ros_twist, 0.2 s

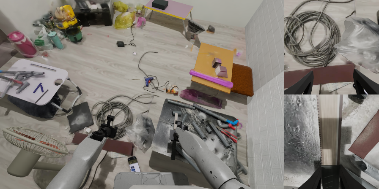R 396 -169 67, 6 0 -100, -18 -98 -1, 25. L 452 267 130, 54 -17 -83, -31 -95 0, 58. Base. Camera 160 58 1083, 50 1 -86, 1 -100 0

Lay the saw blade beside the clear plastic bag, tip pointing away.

right_twist: {linear: {x: 0.082, y: -0.007, z: -0.027}, angular: {x: -0.18, y: 0.07, z: -0.13}}
right_gripper: {position: 0.000}
left_twist: {linear: {x: 0.000, y: 0.000, z: 0.000}, angular: {x: 0.00, y: 0.00, z: 0.00}}
left_gripper: {position: 0.059}
cmd_vel: {linear: {x: 0.000, y: 0.000}, angular: {z: 0.00}}
